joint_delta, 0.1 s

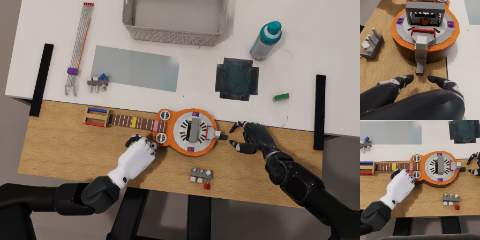R joints -74 -54 113 8 48 -1 -22, 470 -176 40, -10 73 -68, 99 11 -2, 23, tips -16 96 167, -16 143 177, -33 104 137, -39 104 115, -53 104 115. L joints -42 40 -70 -34 94 16 -43, 401 98 87, 45 15 -88, 45 -89 8, 24, tips 42 108 148, 41 160 145, 50 116 106, 63 116 91, 86 113 82. Camera 297 -33 1038, 20 3 -98, 14 -99 0

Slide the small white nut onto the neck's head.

R500500500500500500500506t500500500i500499500 L550479455501652491478499l500500500
